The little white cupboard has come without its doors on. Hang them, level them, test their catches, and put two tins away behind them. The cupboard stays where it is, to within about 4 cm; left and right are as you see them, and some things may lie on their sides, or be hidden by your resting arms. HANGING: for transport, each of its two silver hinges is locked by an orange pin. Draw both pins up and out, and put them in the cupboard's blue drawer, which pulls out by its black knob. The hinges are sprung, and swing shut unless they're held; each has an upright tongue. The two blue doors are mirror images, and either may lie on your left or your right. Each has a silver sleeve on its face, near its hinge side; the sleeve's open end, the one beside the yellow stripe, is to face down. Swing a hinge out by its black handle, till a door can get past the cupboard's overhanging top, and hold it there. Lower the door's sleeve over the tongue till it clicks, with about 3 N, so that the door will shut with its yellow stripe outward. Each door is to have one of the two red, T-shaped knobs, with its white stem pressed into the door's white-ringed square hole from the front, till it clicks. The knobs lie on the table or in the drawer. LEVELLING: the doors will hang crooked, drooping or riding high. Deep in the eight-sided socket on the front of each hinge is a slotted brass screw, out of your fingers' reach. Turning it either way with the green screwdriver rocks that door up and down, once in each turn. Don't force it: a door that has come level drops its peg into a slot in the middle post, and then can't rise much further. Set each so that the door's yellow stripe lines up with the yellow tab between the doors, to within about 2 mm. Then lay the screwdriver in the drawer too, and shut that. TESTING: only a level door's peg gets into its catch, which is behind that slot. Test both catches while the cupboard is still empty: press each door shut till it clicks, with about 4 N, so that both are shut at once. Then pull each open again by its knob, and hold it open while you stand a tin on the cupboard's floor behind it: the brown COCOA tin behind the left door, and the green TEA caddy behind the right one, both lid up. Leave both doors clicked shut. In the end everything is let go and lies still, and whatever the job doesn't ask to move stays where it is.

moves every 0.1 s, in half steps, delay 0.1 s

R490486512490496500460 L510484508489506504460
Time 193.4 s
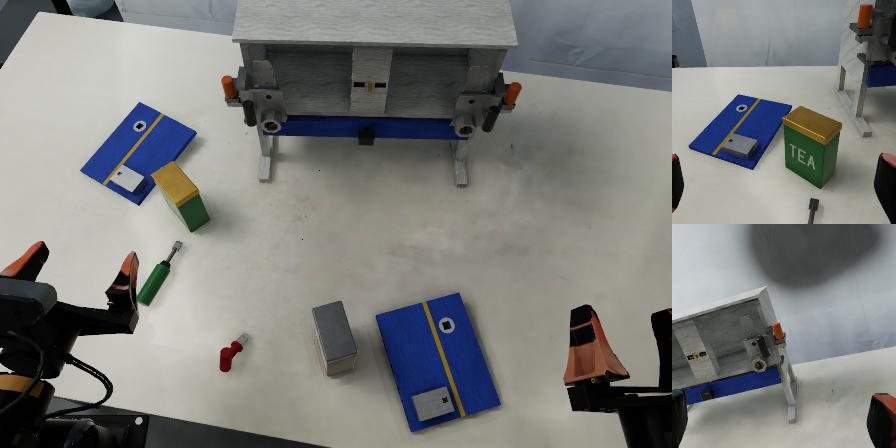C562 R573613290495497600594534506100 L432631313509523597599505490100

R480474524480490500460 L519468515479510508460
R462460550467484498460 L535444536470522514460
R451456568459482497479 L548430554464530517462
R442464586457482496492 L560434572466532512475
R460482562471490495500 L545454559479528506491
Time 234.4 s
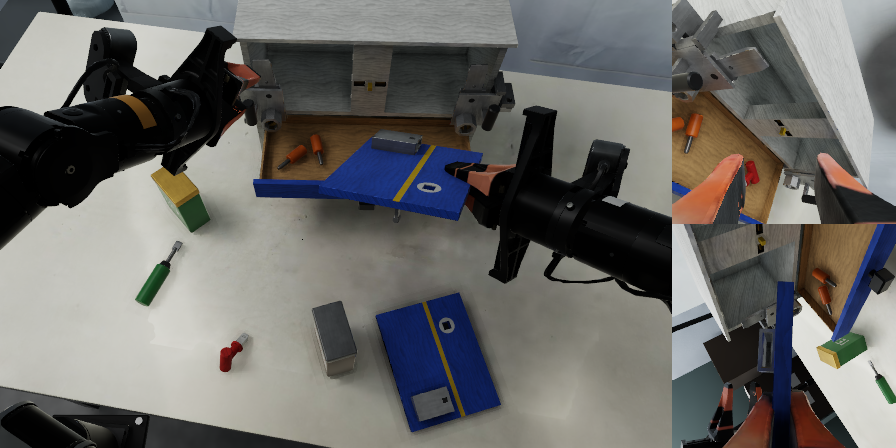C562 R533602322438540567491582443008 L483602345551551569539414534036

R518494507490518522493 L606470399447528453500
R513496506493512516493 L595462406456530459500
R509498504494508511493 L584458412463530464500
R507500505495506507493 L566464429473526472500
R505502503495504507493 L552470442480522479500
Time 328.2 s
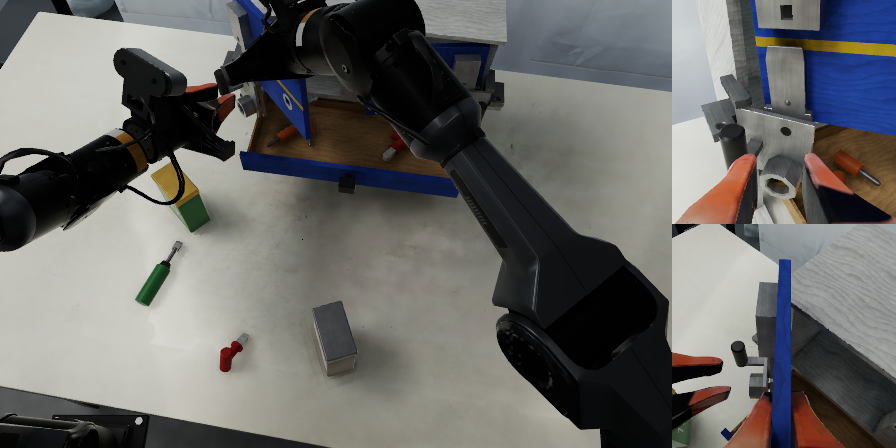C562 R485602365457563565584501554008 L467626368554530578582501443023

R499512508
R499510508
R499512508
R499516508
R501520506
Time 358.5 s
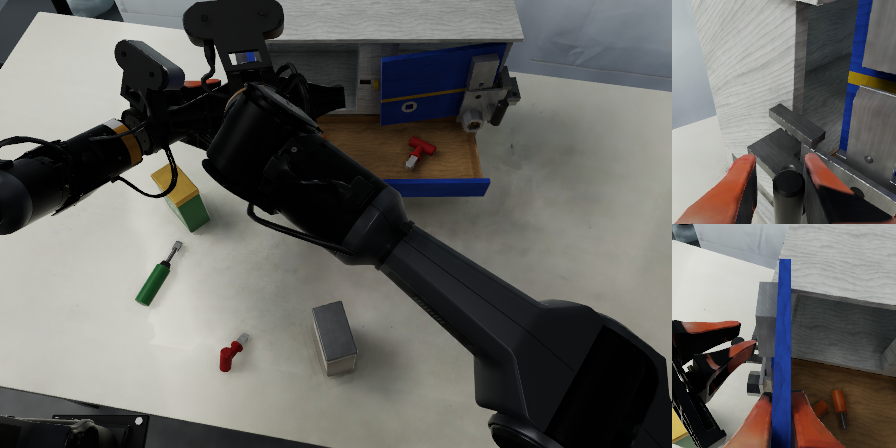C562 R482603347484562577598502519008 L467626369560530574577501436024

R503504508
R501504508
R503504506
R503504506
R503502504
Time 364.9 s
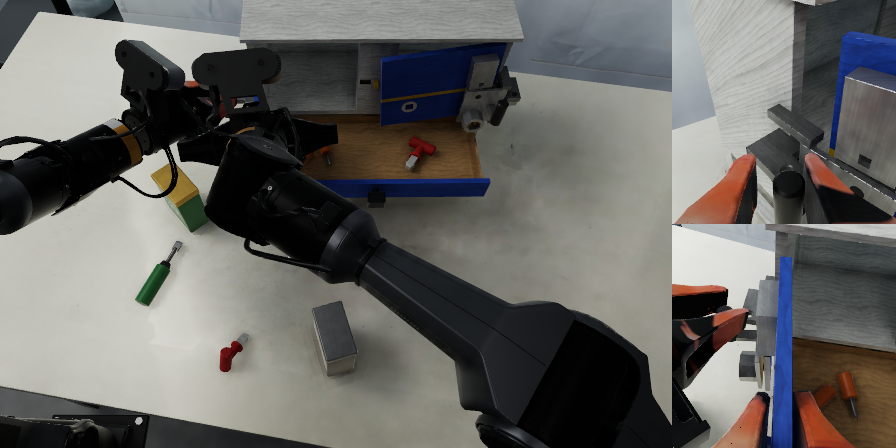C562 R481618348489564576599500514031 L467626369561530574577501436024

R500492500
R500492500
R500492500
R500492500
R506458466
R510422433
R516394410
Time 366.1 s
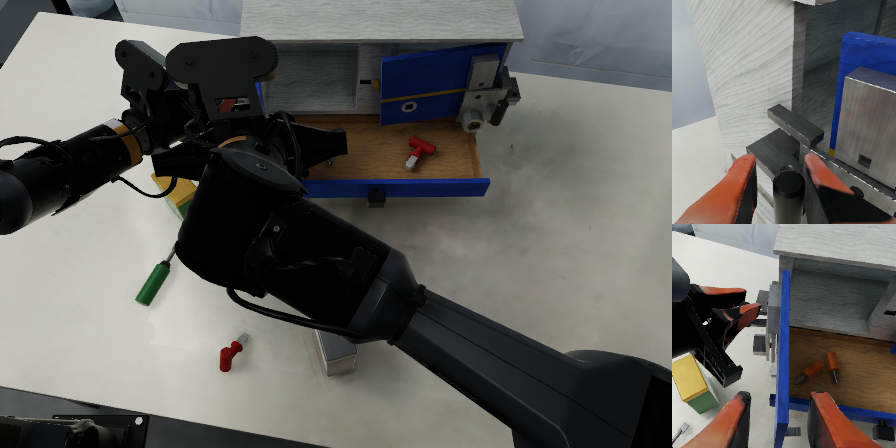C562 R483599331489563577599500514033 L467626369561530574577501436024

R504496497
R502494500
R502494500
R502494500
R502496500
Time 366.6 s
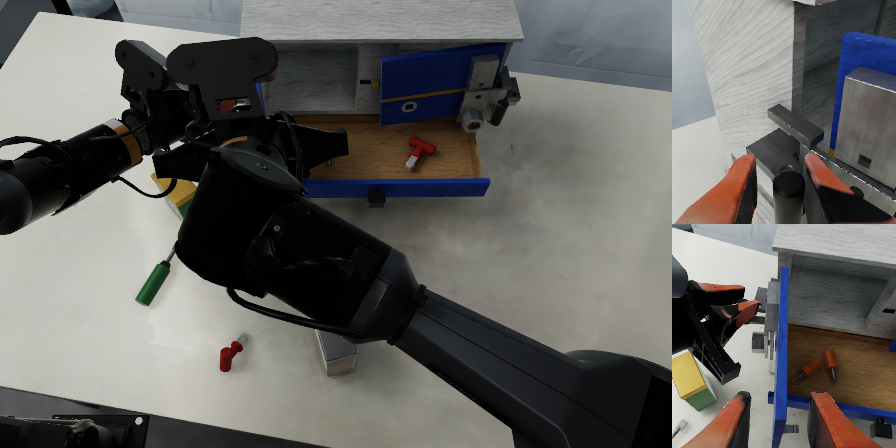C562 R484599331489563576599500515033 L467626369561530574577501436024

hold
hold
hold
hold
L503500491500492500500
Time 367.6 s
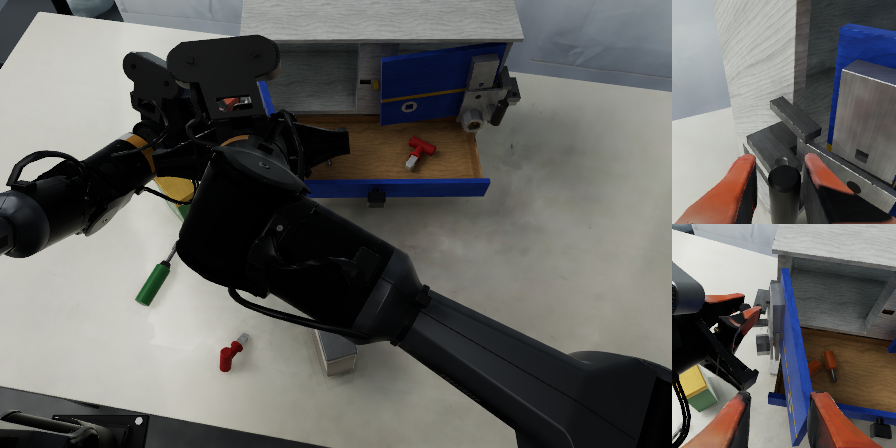C562 R484598331489563577599500515033 L469627367545532583588501452024

R520498523496510509500 L528494485502474500500
R542496543495520515500 L528494489502474500500
R573490568493532528500 L528492487502474502508
R592486583492540534500 L528486489504472501508
R601482585495542540500 L510476468506480501500
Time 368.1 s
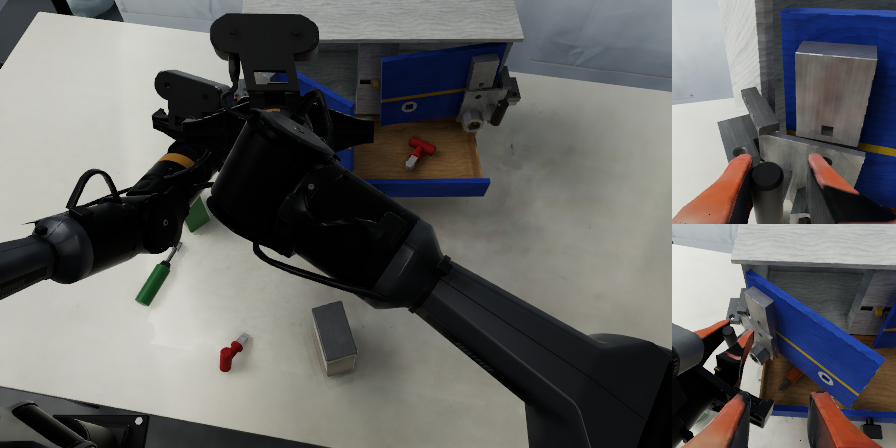C562 R494598340494566575599510499033 L476628364530533589595501468031

R604480583495544542500 L492470445506488501500
R601498575497542537500 L486472446506494501500
R600520567494542534500 L486476456506498501500
R578562547489534520500 L491486473
R556600528485528509500 L495490485
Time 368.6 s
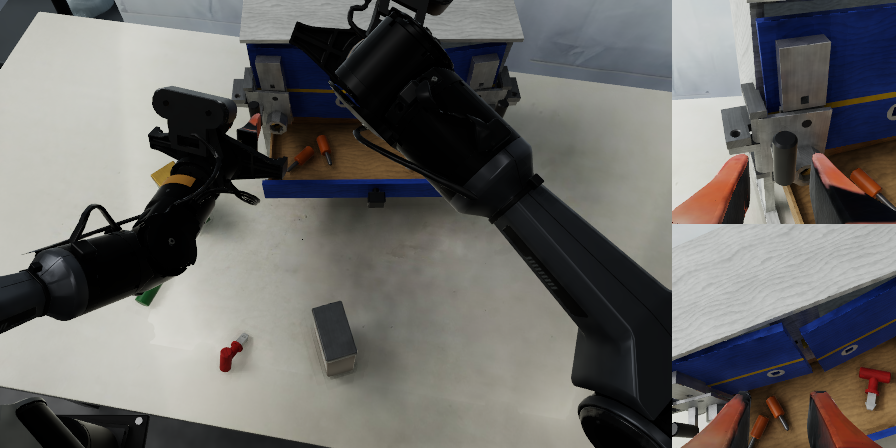C562 R517600355503569573589531467033 L474624356525532591596500473031

R538624509481520497500 L499492492
R531636501481514493500 L499492494
R532630496482512489500 L499492494
R533622494484510489500 L497492496
R527596493488508490500 L500494498
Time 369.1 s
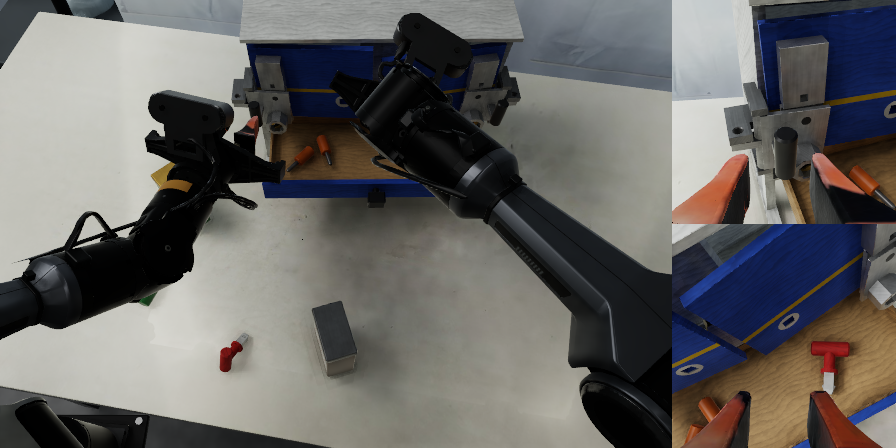C562 R525625353514578562586522453033 L474623355525531592596501474031

R523576494491506494500
R516552497495504495500
R512540500495504497500
R507526503
R505520505
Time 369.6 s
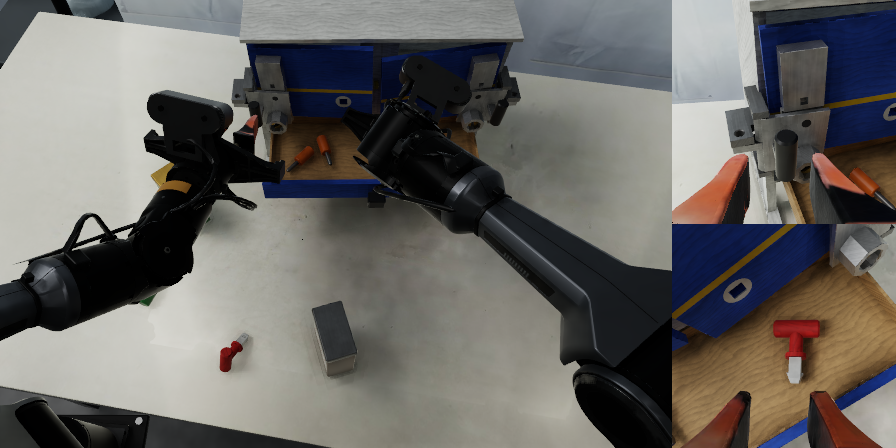C562 R528634351518580558585518450033 L474623355525531592596501474031

R503516506
R503514506
R503514506
R503514506
R503512504
R500506502
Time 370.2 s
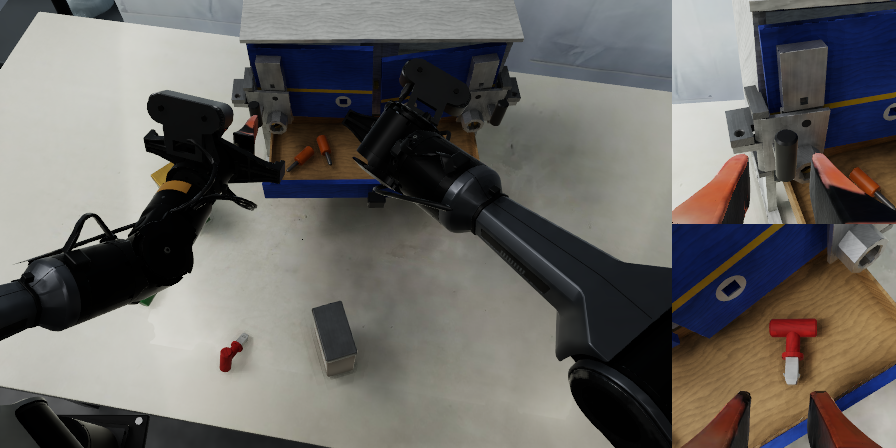C562 R529636352518580557584517449033 L474623355525531592596501474031

hold
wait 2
R505524507495500497500
R509546517489500494500
R512560520484500493500
R510558521483498495500
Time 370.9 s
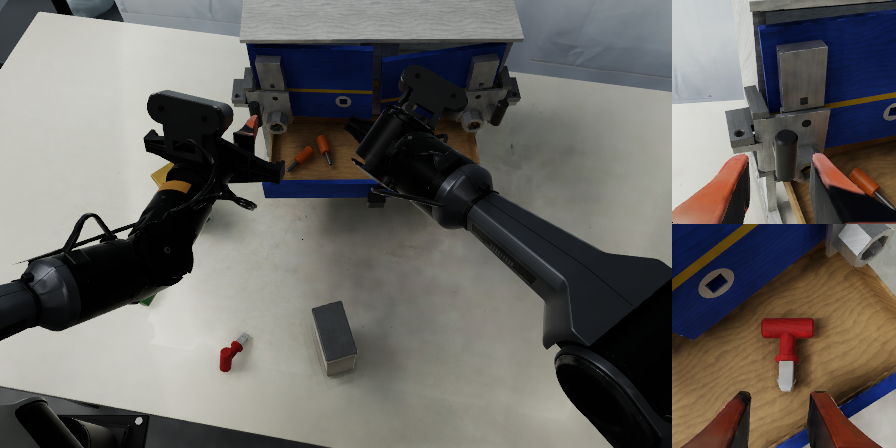C562 R530642354521582553585512448033 L474623355525531592596501474031

R507544515485498497500
R504534513487498496500
R501520508491500497500
R500516502492500499500
R501510496494500499500
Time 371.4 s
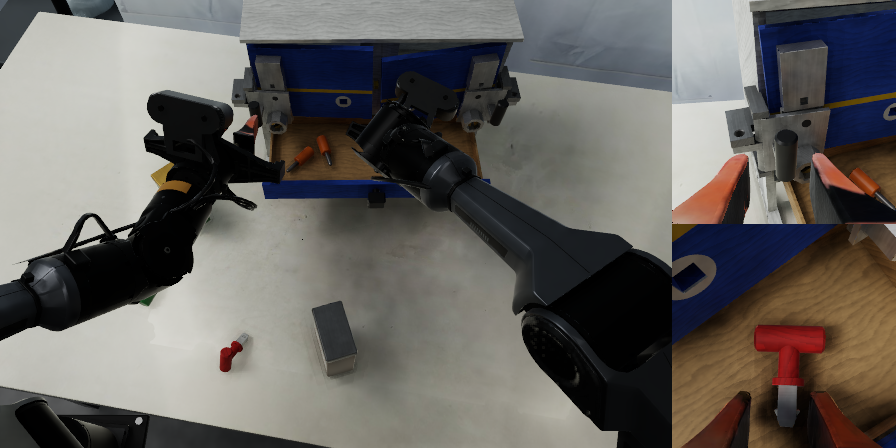C562 R531649358522584549586508449033 L474623355525531592596501474031

R501506494
R501506492494502499467
R501506492494502499467
R501502494496502501482
R499498496498500500491
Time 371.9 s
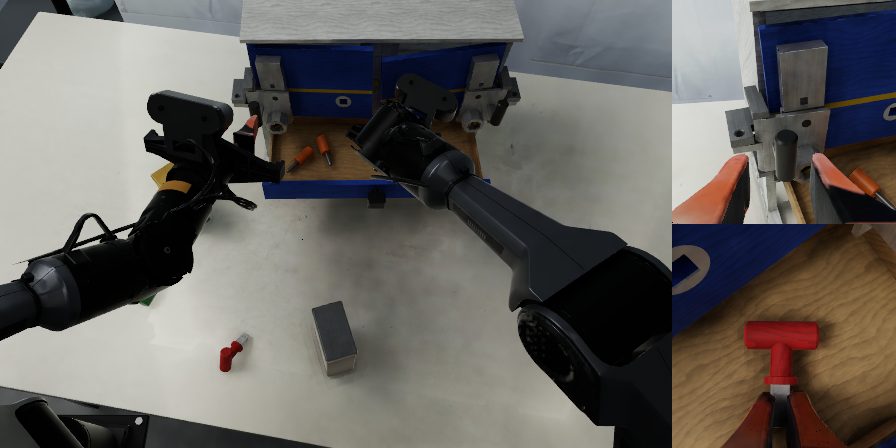C562 R531650357522585547585506448010 L474623355525531592596501474031

R500500498498500500491
R500498498498500500491
R501482492509500503491
R500464488517500505491
R499450484524500508491
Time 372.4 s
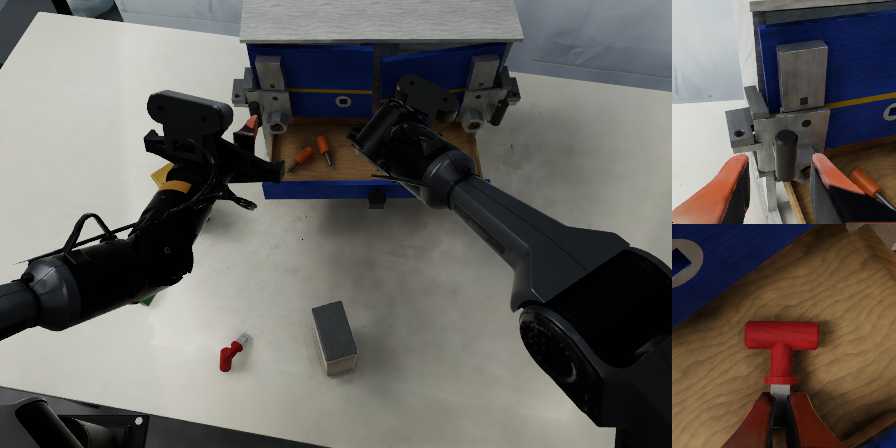C562 R533649356523585547585506447010 L474623355525531592596501474031

R494440487528498509491
R487452494522496508491
R486466501515496505491
R488480502509496503492
R490486502507496503491
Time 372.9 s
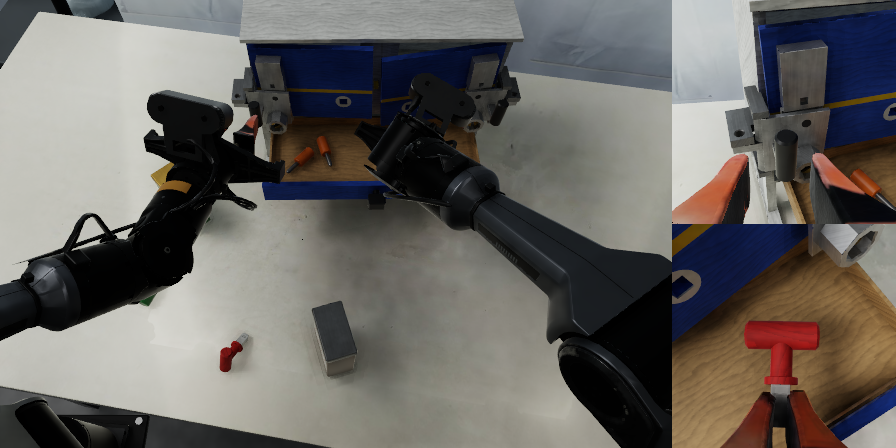C562 R533643354521581555584514448010 L474623355525531592596501474031

R490486502507496503491
R490486502507496503492
R491488504506498501492
R494492503
R498496500
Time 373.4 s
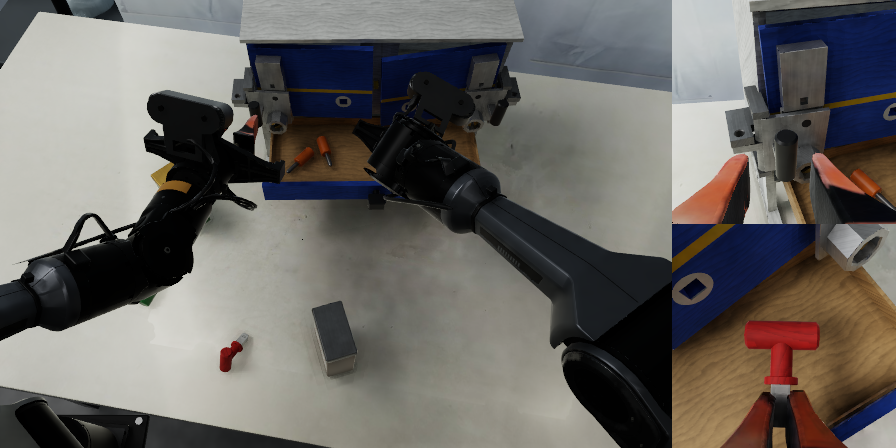C562 R532642354520580557585516449009 L474623355525531592596501474031

hold
hold
hold
hold
L520492478498514500521
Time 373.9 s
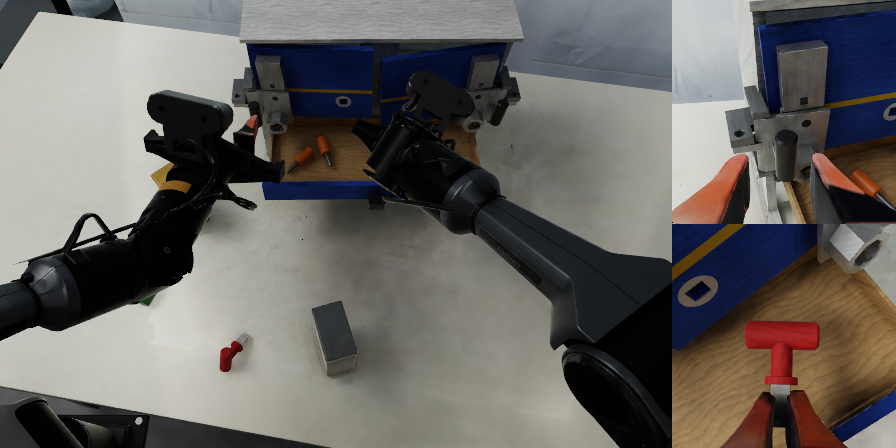C562 R532641354520579558585516449009 L474623355525531592596501474031

L541482456494528503521
L563472423495548505511
L577468401493560507500
R488496488493480495492 L575470385496564509500
R475492474488462488492 L571470375500566512500
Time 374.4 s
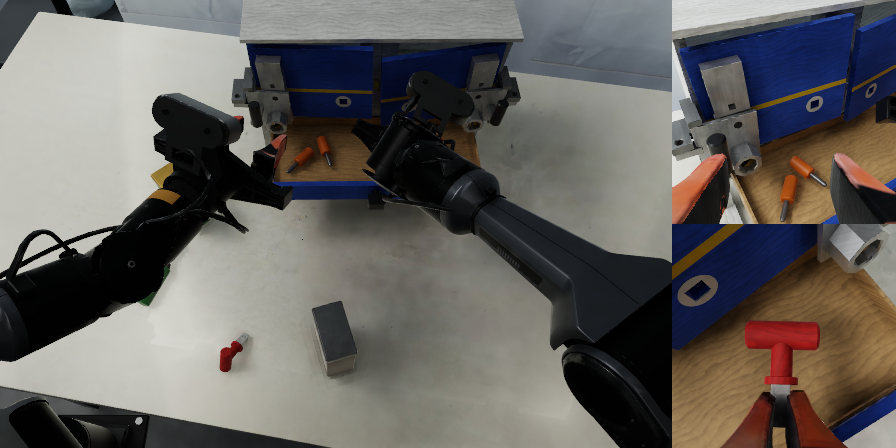C562 R532641354519579557585515450009 L485615340551532580584503446052

R458484457482436481492 L558474370502564512500
R445478445480418477492 L549476365504564513500
R440474438484408477492 L540480361508564513500
R438472436488404478492 L533484356511564514500
R438470436492404479492 L522498354512562520500
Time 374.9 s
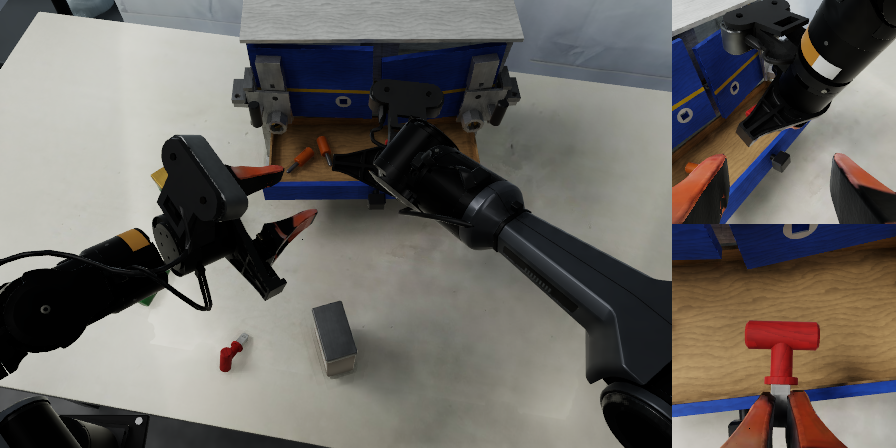C562 R522636343501585553600498501009 L495608313578533552551514415052

R437468434496404480492 L514510353511558525500
R439466434503404481492 L490530368513550536500
R439464434507402484492 L467544386516542544500
R439460434514402485492 L441538433522522545500
R441456433518404489492 L428524474528504540500
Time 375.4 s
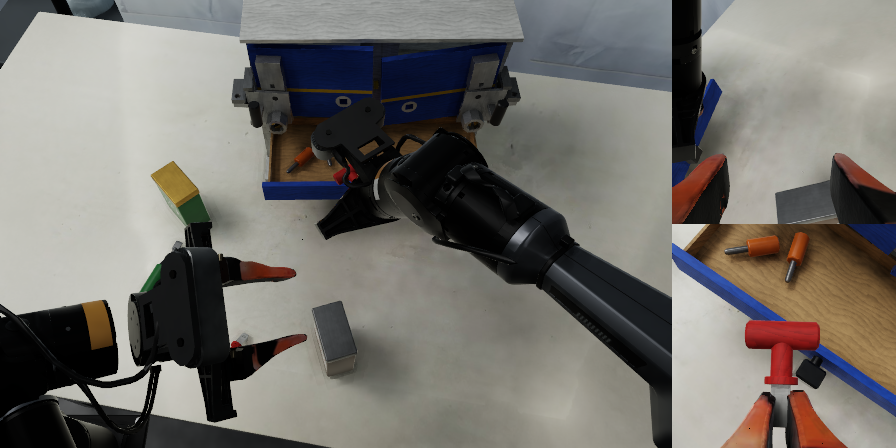C562 R511629330478586546576485564009 L492613286583549527511533406052

R443452433525404489492 L427490521533486525500
R445450433529406491492 L428462552536474510500
R447448432533408492492 L445452555530474499500
R449446432538410495492 L460452548523478494500
R454446437540418497492 L475462533515484493500
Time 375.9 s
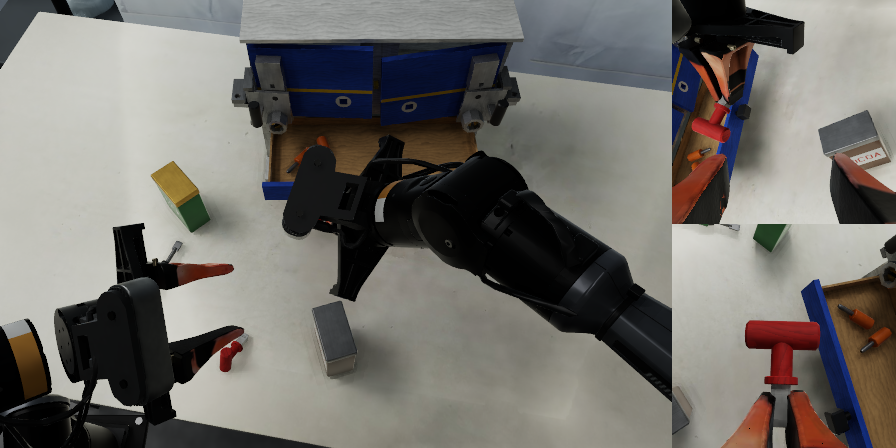C562 R501619315456581539519466592009 L478608293574548547517555418052

R459448442540424499492 L484470521509488494500
R467456455533440500492 L492480512503492495500
R474464466527454501492 L495488507501494496500
R480476477519470503492 L498490502
R485482484513480504492 L498492502
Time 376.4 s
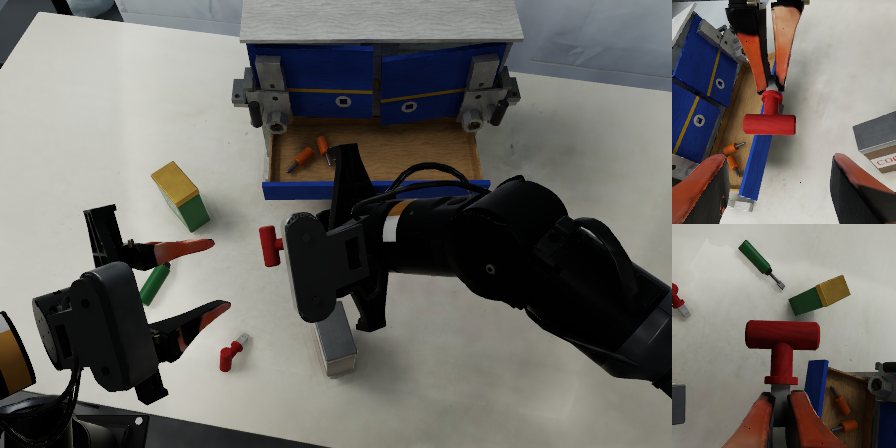C562 R495611306441573534480446582009 L476605295573543553521559422052

R488488492507490505492 L498496502
R491492496503496504492 L498496502
R494494499 L500496500
R494494499 L500496500
R494494501
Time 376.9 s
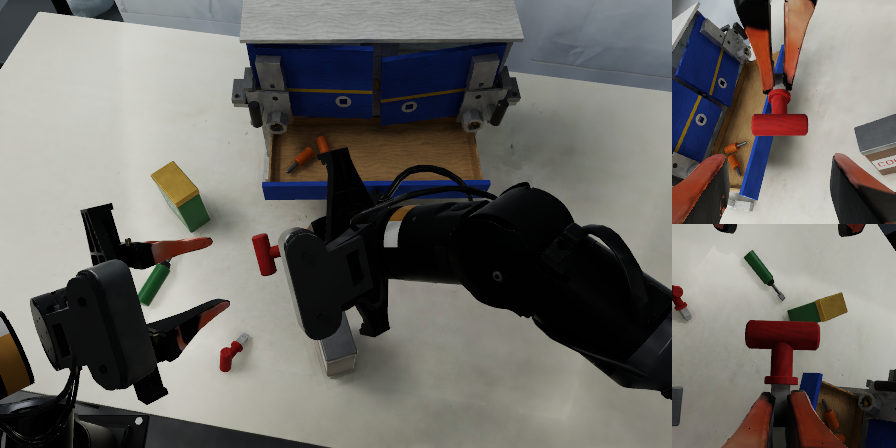C562 R495611305440572534477444579009 L476604295573543553523558422052

R494494501
R494494501
R496494501
R496496501
R498496500
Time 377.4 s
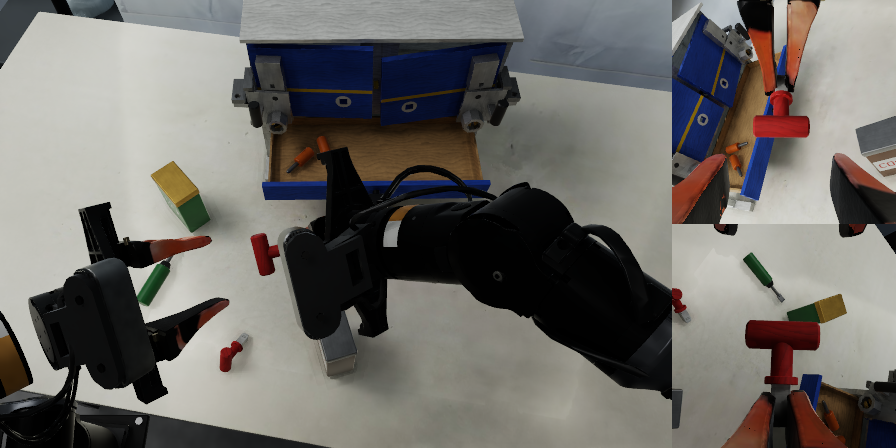C562 R494610305439572534477444580009 L476604296573543553523558422052

hold
hold
hold
hold
hold
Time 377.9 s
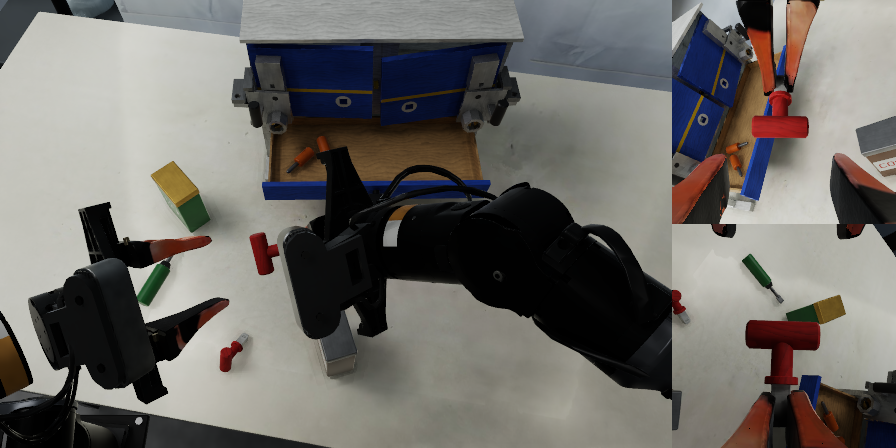C562 R494610305439572534478443579009 L476604296573543553523558422052

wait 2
L512506508
L523512516
L534516520
L540520517498506498500
L537522514498506498500
L530520511
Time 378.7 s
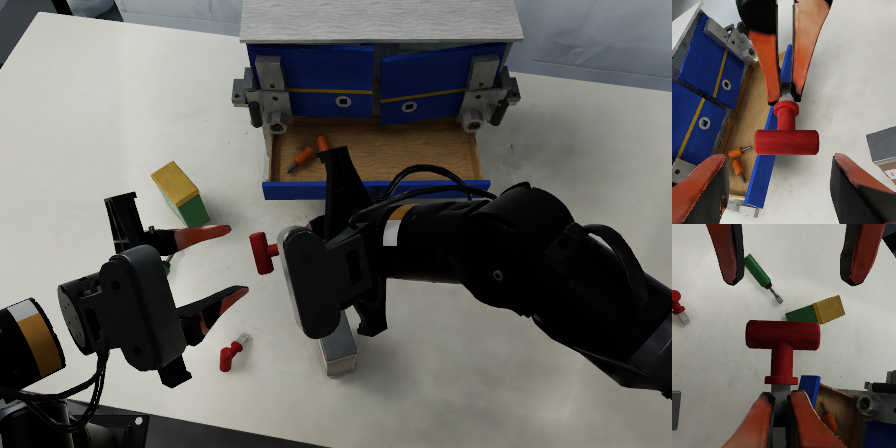C562 R494610305439572534478443579009 L481606300572543554523559422052

L522516510
L518514511
L516514509
L516514509
L514514510
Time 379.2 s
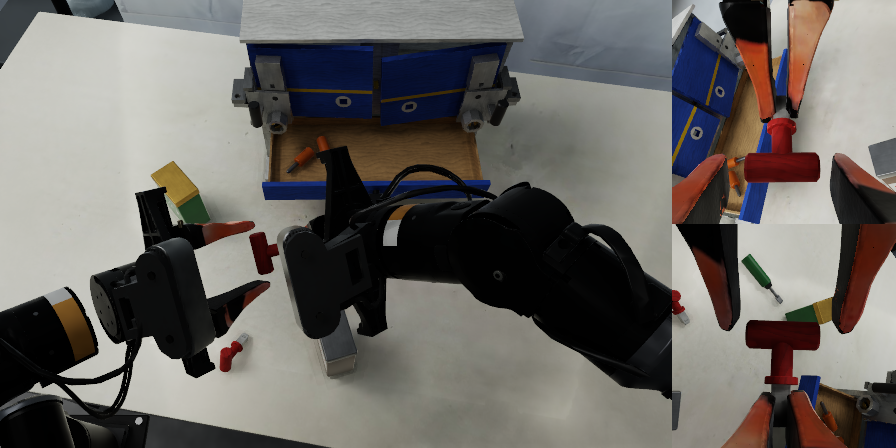C562 R494610305439572534478443579009 L485608302573543553522559422052

L512512508
L507510503
L504508501
L502508500500500498472
L502508500500500498472
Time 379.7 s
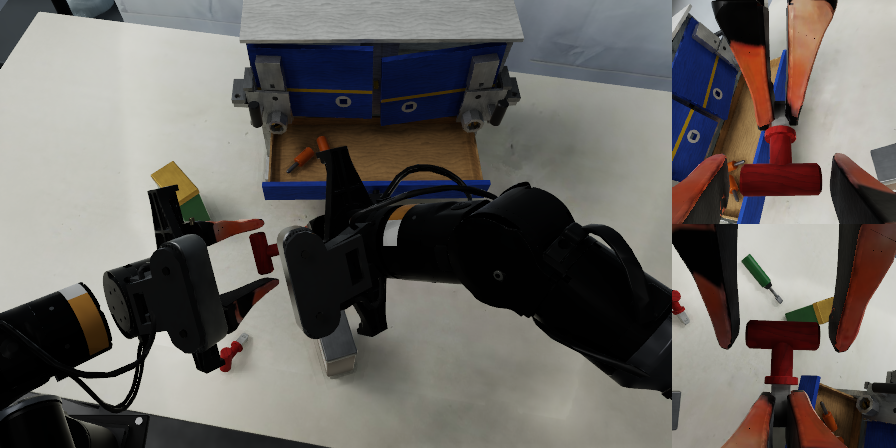C562 R494610305439572534478443579009 L487609303573543553522559422040

L500506500498500498485
L500506502498500498487
L500506500500500500487
L500506500500500500487
L500506500
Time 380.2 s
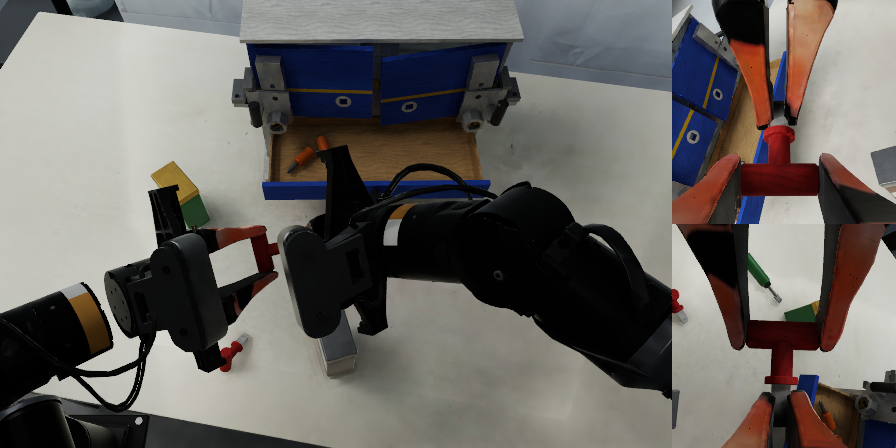C562 R494610305439572534477443579009 L487609303573542553523558422039

L498504500
L498504500
L498504500
L498504500
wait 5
R498500500500500500522
R498500500500500500522
R498500500500500500515
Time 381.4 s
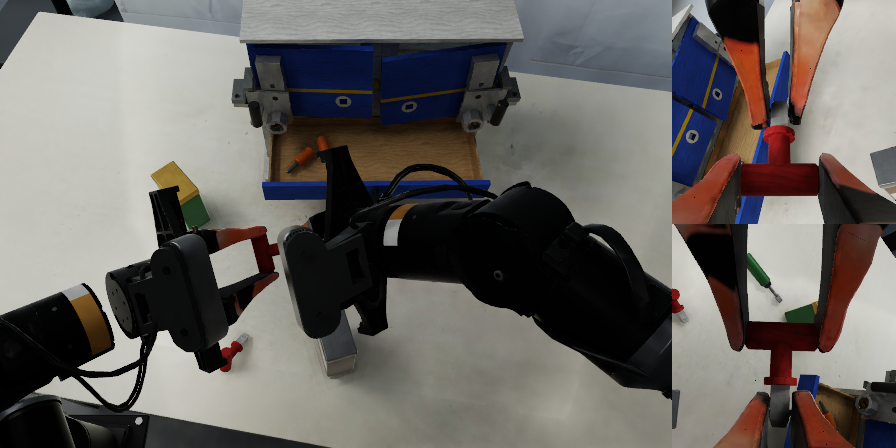C562 R494610305438571533478444580028 L486611303573544553522558422039

R503502504 L502492500
R505502505 L504486499
R505504505 L504486499
R505504503 L504488499
R503502504 L504488499
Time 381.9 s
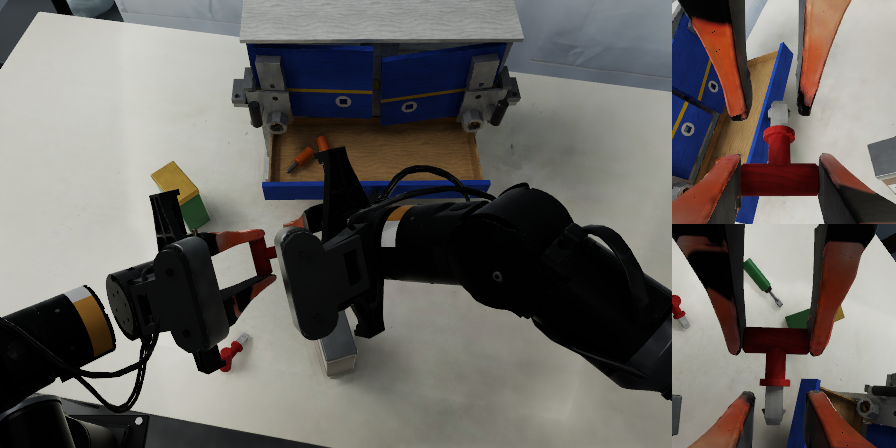C562 R494609305438571533478444580029 L486611303572544553522558422039

R502502502 L504490499
L504492499
L504496499
R515486493 L502496500
R528472485 L502498500
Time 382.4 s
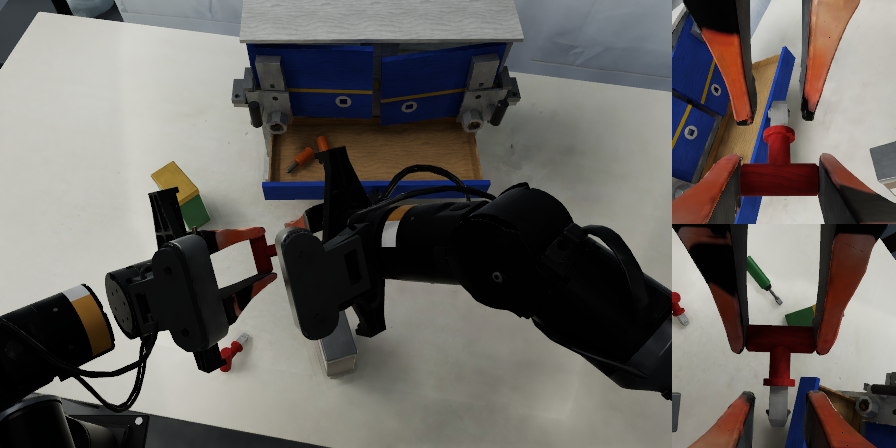C562 R494609305439571534478443579029 L486610303573543553522558422039

R551460491498508500500
R570458504498518500500
R581478544498538502500
R585498576501556506500
R591516597504566509500 L509506519486488499490
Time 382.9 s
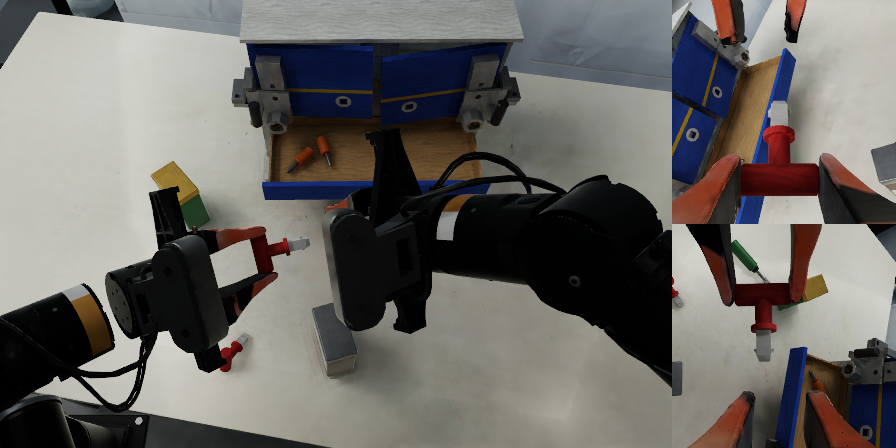C562 R507602308444570544491442581029 L487610303573543553522559422039

R593522607506570513500 L517512538471476497490
R597518608510568521500 L526520564457458496490
R599514606514568524500 L527530582450446495490
R603512599518566531500 L526536599450434491490
R607512596521564537500 L525540605455428490490
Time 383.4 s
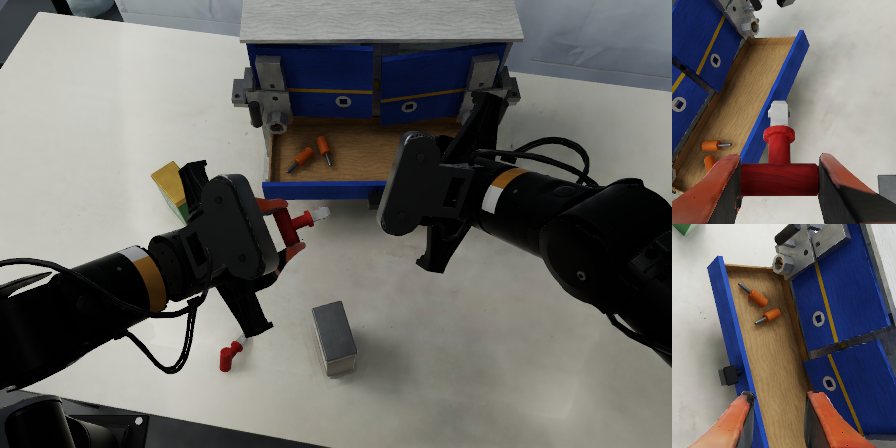C562 R527606330464560572537438570029 L494614315560556557546534418039

R606516582521556551500 L524546609463422486490
R602518571524548565500 L521544614470418483490
R582520548520534565500 L517546617478418480490
R551518523512518557500 L506530578490444488490
R540524505508510564500 L506530578493444485490
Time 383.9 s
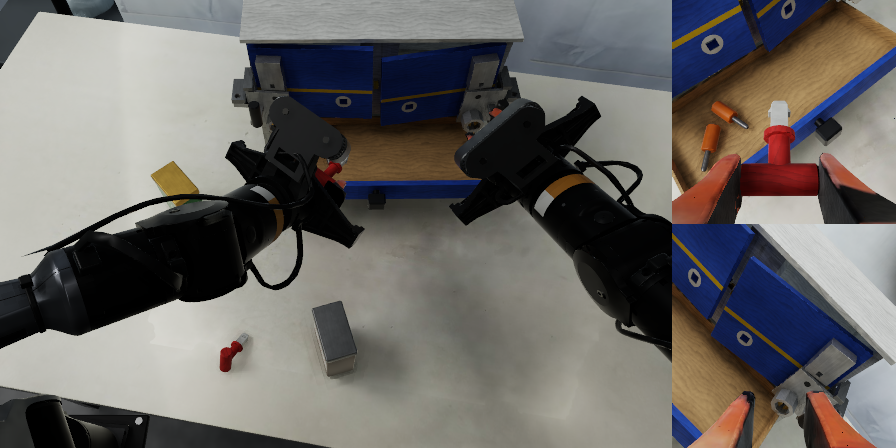C562 R547609342474535590578452541029 L502624336535565568585510448039

R517536483498498567500 L508536590501436482490
R504546467489490573500 L513546607504424475490
R489542461485486562500 L505538597508436478490
R483536462482484548500 L499522584509454484490
R487528474485488531500 L490504557509474492490
